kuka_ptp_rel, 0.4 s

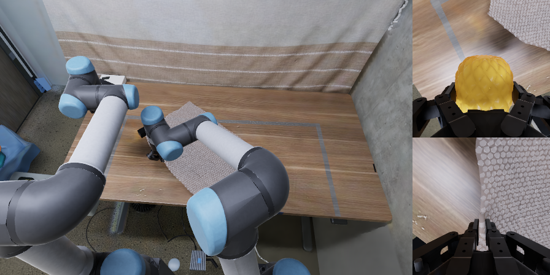R joints -146 -64 94 -120 -90 -8, 447 211 106, 0 1 -100, 67 -74 0, 9. L joints -176 -83 97 -104 -90 29, 519 424 245, 0 0 -100, -42 -91 0, 73. Camera -88 -5 1046, 57 3 -82, 5 -100 0

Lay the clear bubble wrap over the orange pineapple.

R: PTP_REL {A1 -7.34, A2 2.97, A3 -12.25, A4 9.29, A5 0.01, A6 -7.34}
R: GRIP(0.0)
L: GRIP(33.0)
